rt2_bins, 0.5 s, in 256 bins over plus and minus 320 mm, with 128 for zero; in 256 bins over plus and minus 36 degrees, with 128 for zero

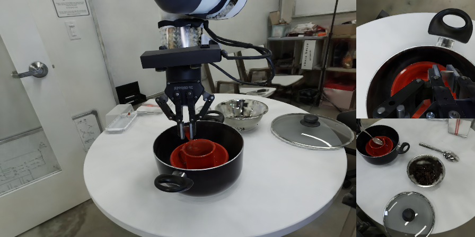R 513 247 178, -13 21 -97, 82 58 2, 16. Camera 234 529 400, 66 -62 -42, -72 -69 -12

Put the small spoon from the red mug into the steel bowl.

0 130 83 138 102 107 142 255
